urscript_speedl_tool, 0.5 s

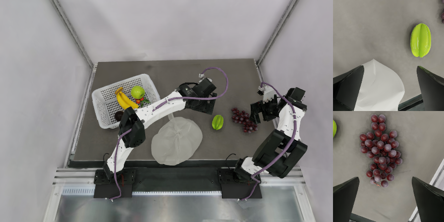R 437 831 437, -24 79 56, 92 1 39, 86. L 149 808 468, 35 82 46, 90 -16 -40, 86. Camera 963, -3 87 49, 100 3 0

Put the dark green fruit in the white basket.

speedl(in_tool([0.000, 0.000, 0.000, 0.00, 0.00, 0.00]), a=5) # right
rq_move(1) # right
speedl(in_tool([0.000, 0.076, 0.057, -0.12, 0.06, 0.09]), a=5) # left
rq_move(1) # left
